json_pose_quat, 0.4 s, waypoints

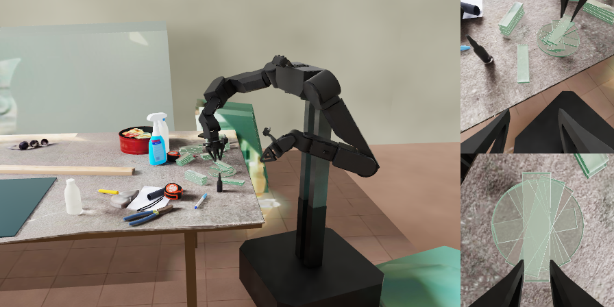R 330 -193 57, -10 29 -95, 94 33 1, 28. L 188 58 133, 56 -50 -66, -67 -75 0, 53. Camera 927 1698 809, -31 -89 -34, -94 33 0
{"right": {"position": [0.330, -0.193, 0.057], "rotation": [0.126, -0.570, -0.807, -0.094], "gripper": 0.028}, "left": {"position": [0.188, 0.058, 0.133], "rotation": [0.145, 0.852, -0.326, 0.384], "gripper": 0.053}}

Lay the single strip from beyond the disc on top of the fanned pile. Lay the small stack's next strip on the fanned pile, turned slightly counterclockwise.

{"right": {"position": [0.333, -0.193, 0.050], "rotation": [0.126, -0.573, -0.804, -0.095], "gripper": 0.018}, "left": {"gripper": 0.054}}
